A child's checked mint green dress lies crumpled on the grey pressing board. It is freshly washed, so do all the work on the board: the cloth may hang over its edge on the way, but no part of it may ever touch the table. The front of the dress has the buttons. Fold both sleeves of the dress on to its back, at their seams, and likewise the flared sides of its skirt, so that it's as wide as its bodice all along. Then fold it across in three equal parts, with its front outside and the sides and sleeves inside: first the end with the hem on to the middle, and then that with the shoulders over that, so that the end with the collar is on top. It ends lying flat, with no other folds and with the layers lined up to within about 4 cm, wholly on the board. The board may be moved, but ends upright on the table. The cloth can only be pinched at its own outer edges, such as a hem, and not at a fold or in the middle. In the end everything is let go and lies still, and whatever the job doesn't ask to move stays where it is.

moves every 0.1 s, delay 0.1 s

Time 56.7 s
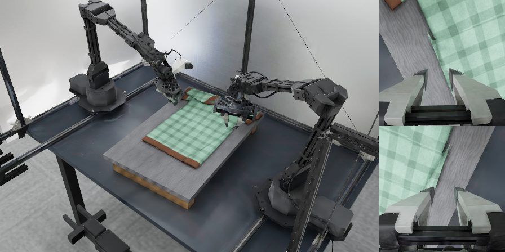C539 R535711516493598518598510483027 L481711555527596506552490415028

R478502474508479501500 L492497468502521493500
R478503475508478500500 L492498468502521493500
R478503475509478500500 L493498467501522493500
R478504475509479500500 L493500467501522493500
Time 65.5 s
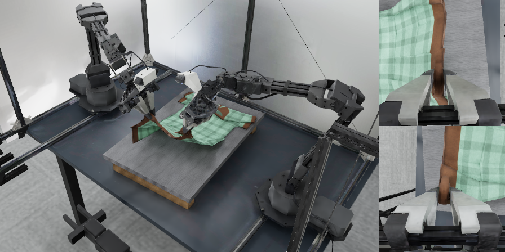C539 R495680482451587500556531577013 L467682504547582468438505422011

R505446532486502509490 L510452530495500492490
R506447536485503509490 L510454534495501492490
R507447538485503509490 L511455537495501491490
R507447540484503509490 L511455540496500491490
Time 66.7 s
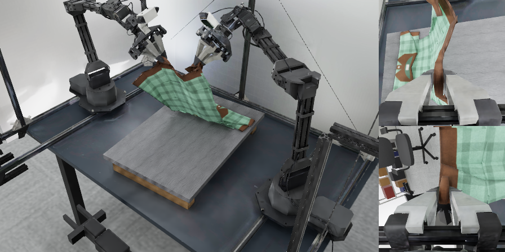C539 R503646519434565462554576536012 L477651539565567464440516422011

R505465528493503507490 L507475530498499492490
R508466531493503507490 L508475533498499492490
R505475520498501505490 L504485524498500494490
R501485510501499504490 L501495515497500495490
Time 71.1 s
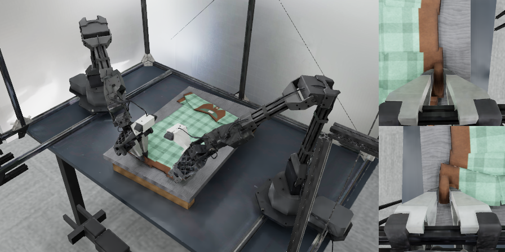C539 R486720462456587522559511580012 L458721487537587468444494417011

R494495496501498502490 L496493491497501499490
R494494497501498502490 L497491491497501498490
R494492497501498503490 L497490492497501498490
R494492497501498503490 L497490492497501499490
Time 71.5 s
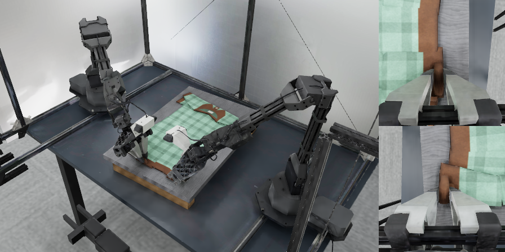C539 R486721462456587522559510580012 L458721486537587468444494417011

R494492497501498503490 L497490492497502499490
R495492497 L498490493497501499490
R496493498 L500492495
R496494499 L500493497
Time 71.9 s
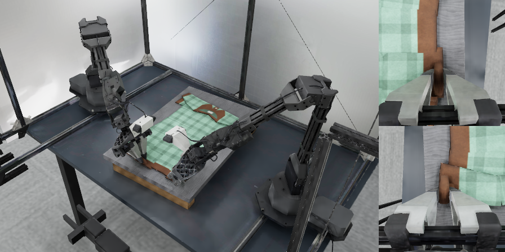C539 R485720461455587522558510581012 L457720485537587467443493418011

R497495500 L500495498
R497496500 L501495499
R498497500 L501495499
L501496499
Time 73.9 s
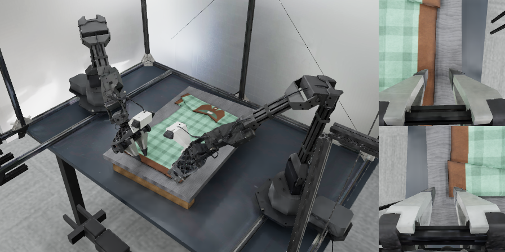C539 R487714461455586523557509582024 L456714486538587468445493416028

R521491531501499499500 L487489512500486510500
R524499537501500498500 L488494512500485511500
R524503537500500498500 L489497511500484512500
R524504536500499498500 L490497511499484512500
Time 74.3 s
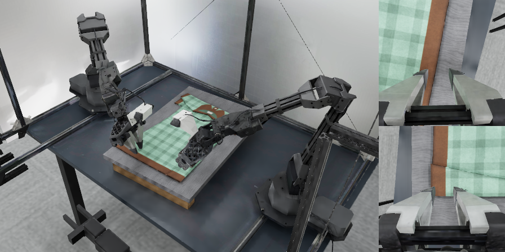C539 R493710472454586523554506584024 L452712490532591474463487408028

R524504536 L491498512499484512500
R524504536499500498500 L492498512499483512500
R524505535499500498500 L493499514500483512500
R523505535499500498500 L493499513500483512500
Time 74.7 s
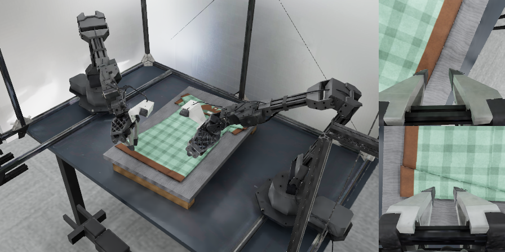C539 R500710485455586523551504586024 L448711494523595479484482403028

R523505534499500498500 L493499513500483512500
R524505534498499498500 L492500514500483512500
R523505534 L492500514500483513500
R522503535498500500500 L491501515501483513500
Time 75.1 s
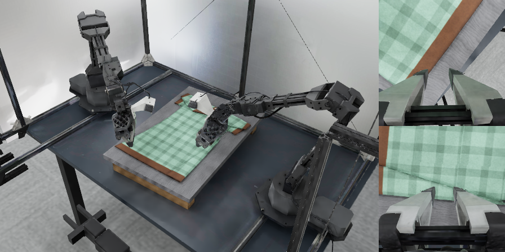C539 R508711497456587522547502588024 L445710497514597481507480402028

R520503535499500500500 L491504516501483513500
R519502536499500500500 L491505517501483513500
R519503536499500499500 L490505516501483513500
R519502536499500499500 L490506516502483513500
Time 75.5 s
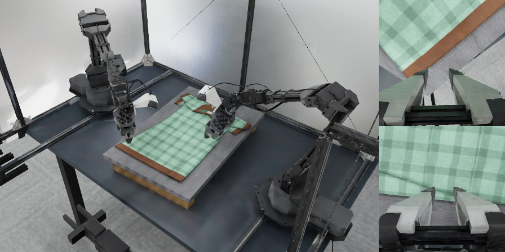C539 R515711509457588521544500590024 L443710501504598483530482406028

R519503536499499500500 L490506517502483513500
R519503536499499500500 L489507517502484513500
R519503536 L490508516501484513500
R517503532499500500500 L490508515501485513500
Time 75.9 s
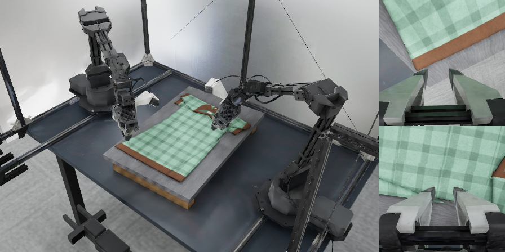C539 R522711521457588521541498591024 L440710505494598482550488414028

R512503523 L492507512501489510500
R510502519499500501500 L493507511502490508500
R509501517499499501500 L494507510502491508500
R509501516 L494507510502492507500
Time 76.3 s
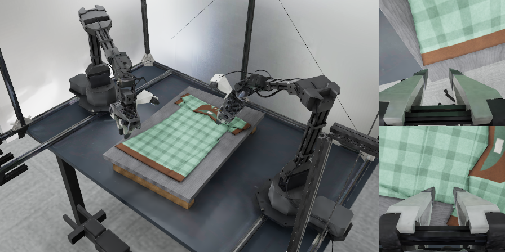C539 R526712528457588520539498592024 L437711508487597481561492421028

R508501514 L495507509502493507500
R505502511 L495506507502494506500
R504501508499501501500 L496506506502496504500
R503501507 L497506506501496504500
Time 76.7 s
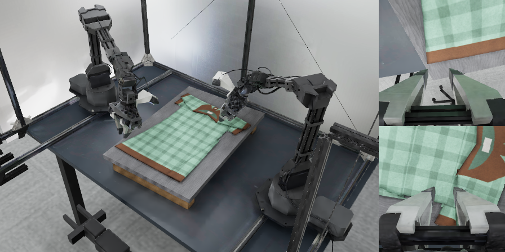C539 R529712532457588520539498592024 L437711509484597480566495425028

R504501508499500501500 L496507507501496504500
R504501509 L496506507502496505500
R505501509 L496506507502495505500
R504501506 L497506506502496504500
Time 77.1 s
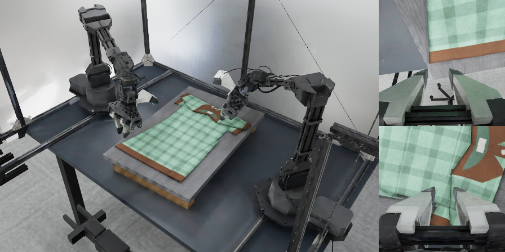C539 R530712535457588520538498593024 L436711510482596479568497427028

R502500503 L497506506502498503500
R501500502 L498506505502498503500
L497506504502499503500
L497506504502499503500
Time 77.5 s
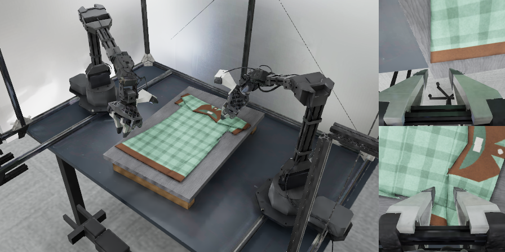C539 R530712535457588520538498592024 L436711510482596479569497428028

L498506504502499502500
L498506504
L499504503
L500503501
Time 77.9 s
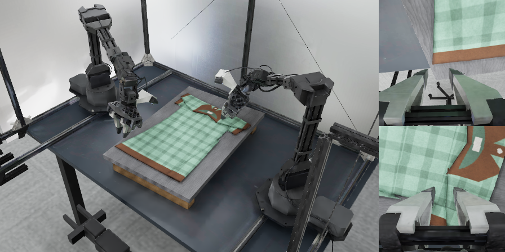C539 R530712535457588519539499592024 L436712511481596480570499428028

L500502501
hold
hold
hold
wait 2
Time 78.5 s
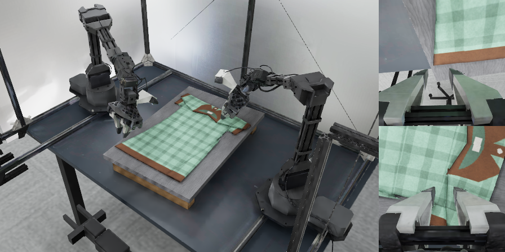C539 R530712536457588519539499592024 L436713511480596480570500428028

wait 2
L503506502500503500500
L505513505500506500500
L505511505500504500500
L503511504500502500500
L502512503500502500500
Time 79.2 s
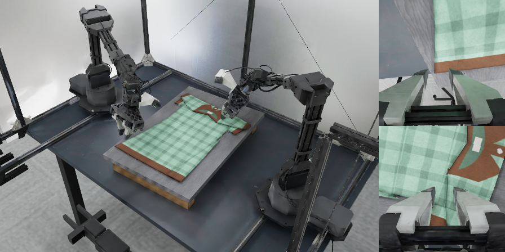C539 R530712536457588519539499592024 L437716512479596481567500426028

L501513502
L501511502500502500500
L501507501
L500506501
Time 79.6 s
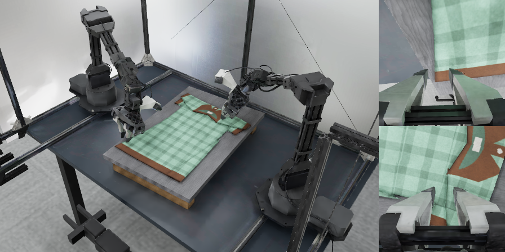C539 R530712536457588519539499592024 L437720513479596482565500424028

L500507501
L500509501
L500509501
L500506500
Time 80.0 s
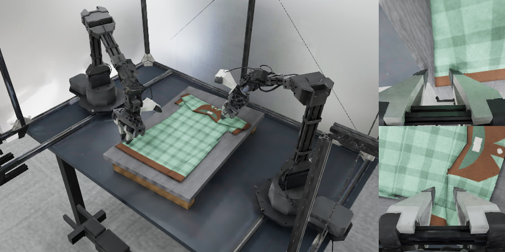C539 R530712536457588519539499592024 L437722513479596482565500424028

L500505501
L500505501
L500504502
L500504502
L499504502500501500472
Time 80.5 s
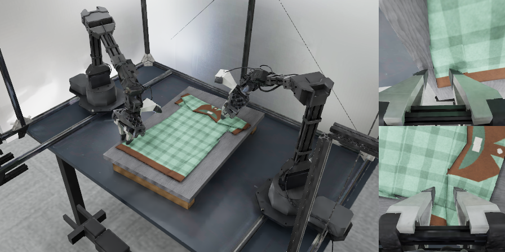C539 R530712536457588519539499592024 L438722513479596481565500424028

L500504501500501500472
L499504503501501500485
L500504503501501500490
L500504502501500500490
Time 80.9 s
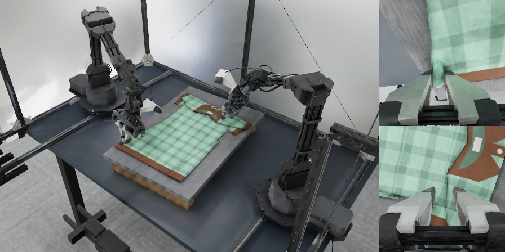C539 R530712536457588519539499592024 L437722512479596480565499424011

L500504502501500500490
L500504502
L500504502
L500504502
L500504503
L500504503
L500503502
L500503502
L500503502
L500504503
L500504503
L500503502
L500503502
L500503502
L500504503
L500504503
L500497502501500504490
L500491503501500507490
L502484502502499513490
L504476498501497517490
L508470494500495519490
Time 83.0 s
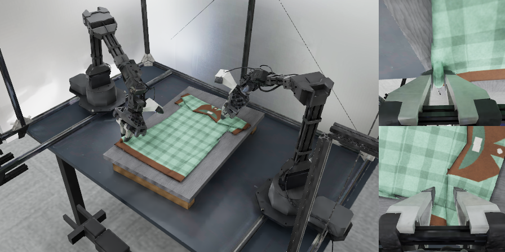C539 R530712536457588519539499592024 L438719514466592483566511425011

L512468491500493520490
L516469488502491519490
L519470485503490518490
L523477482505489517490
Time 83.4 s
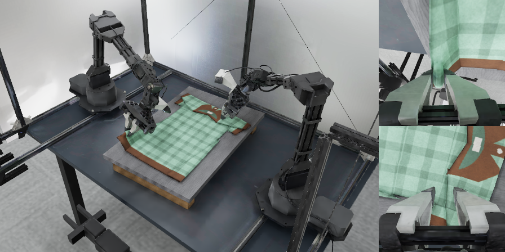C539 R530712536457588519539499592024 L443710510447583481569529433011

L528483480506488516490
L529493480508488515490
L528499480510489514490
L524506483511490512490
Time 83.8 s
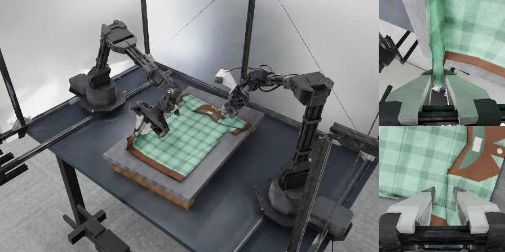C539 R530712536457588519539499592024 L453709503435573482570550449011

L519511485511491510490
L513509490509494507490
L508505493507496504490
L504498496503498502490
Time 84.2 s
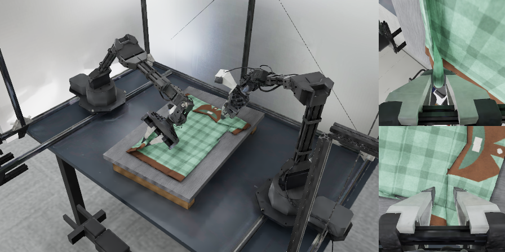C539 R530712536457588519539499592024 L458715500429569486568563464011

L502494497
L501492498
L501492498
L501492498499500499516
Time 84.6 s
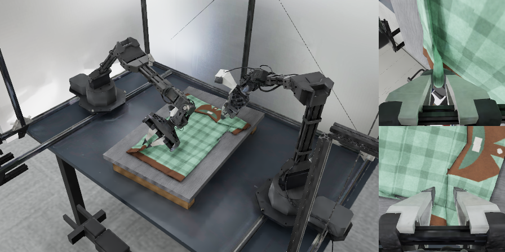C539 R530712536457588519539499592024 L459716499428568486568565465011

L501492498499500499516
L500493499499500499512
L500494499
L500495499
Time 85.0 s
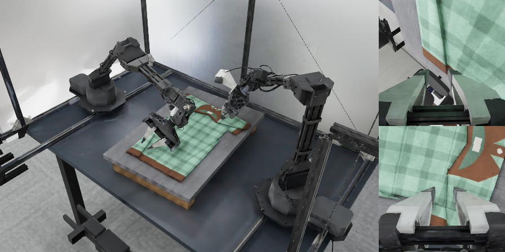C539 R530712536457588519539499592024 L459715499428568486568564465026

L500495500
L500495500
L505488500498498496500
L510480501498497492500
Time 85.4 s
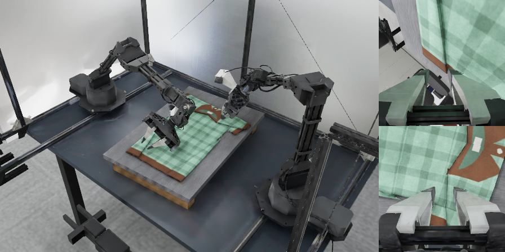C539 R530712536457588519539499592024 L459714499429569485569563465026

L512480510496502488500
L512484518495507486500
L508492526494513487500
L504500530495516488500
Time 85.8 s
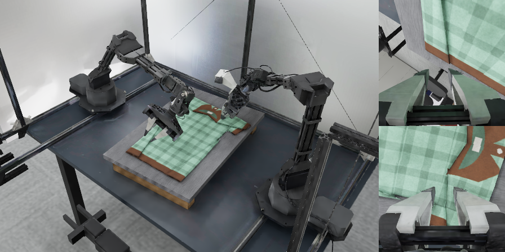C539 R530712536457588519539499592024 L462707503439578485574550455026

L502504531496518489500
L502505531496518489500
L502505531496519489500
L502505532496519489500
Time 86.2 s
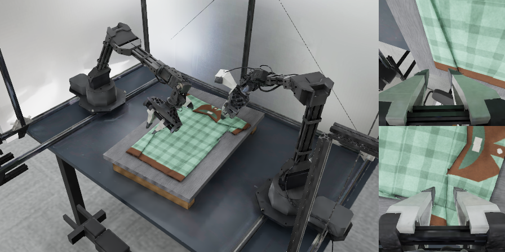C539 R530712536457588519539499592024 L463708513447584492567536435026

L503505532496519488500
L503506531496519488500
L504506530496519489500
L506506529496519489500
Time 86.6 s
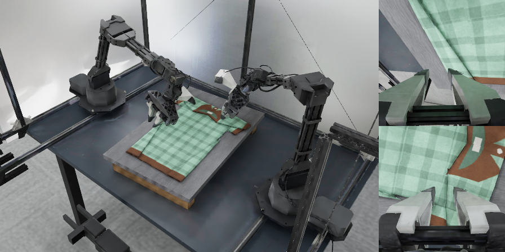C539 R530712536457588519539499592024 L463708523458591497553522418026

L508506528496519489500
L510506527496519489500
L511507526496519489500
L512507526496519489500
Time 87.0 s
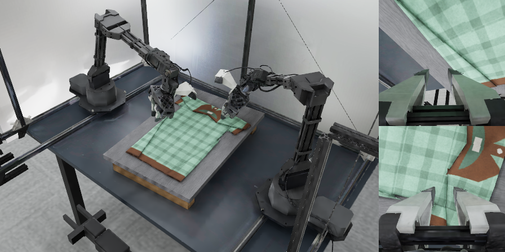C539 R530712536457588519539499592024 L466708531470595499535510407026

L513507525496519488500
L514508525496519489500
L514507524496519489500
L514507524496519489500
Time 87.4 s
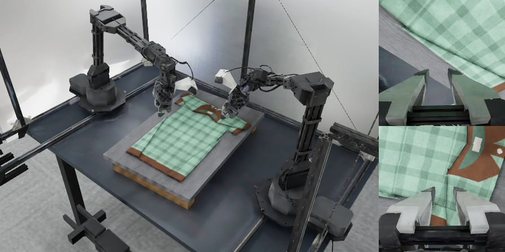C539 R530712536457588519539499592024 L470708539482598497512499401026

L513507524496520488500
L513508524496520488500
L514508524496519489500
L514508523496519489500
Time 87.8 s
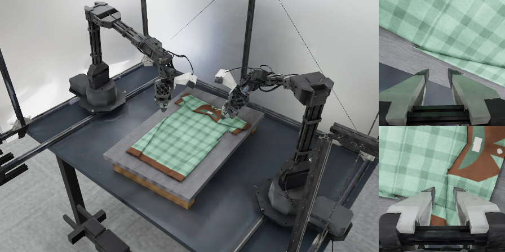C539 R530712536457588519539499592024 L474708546495600492487491401026

L515509523496519489500
L516509521496519489500
L518509520496519489500
L519508518496519489500
